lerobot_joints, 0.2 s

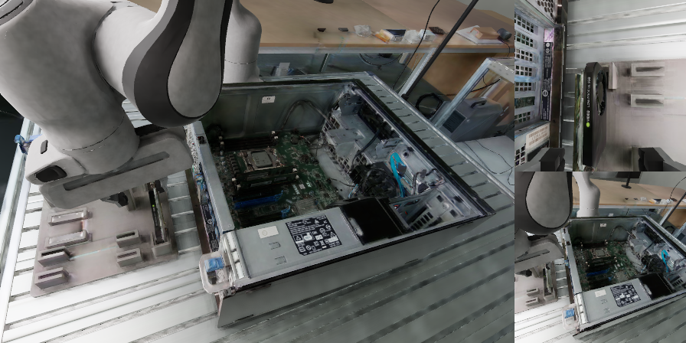R joints 21 18 -25 -139 31 142 -21, 452 -25 99, -13 20 -97, 57 -79 -24, 53. Camera 678 170 478, -67 -4 -74, -24 96 16
{"j1.pos": 21.3, "j2.pos": 17.6, "j3.pos": -25.2, "j4.pos": -138.6, "j5.pos": 30.7, "j6.pos": 142.2, "j7.pos": -20.7, "grip.pos": 68}

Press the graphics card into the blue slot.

{"j1.pos": 22.4, "j2.pos": 18.6, "j3.pos": -24.6, "j4.pos": -140.1, "j5.pos": 31.2, "j6.pos": 146.8, "j7.pos": -20.2, "grip.pos": 72}
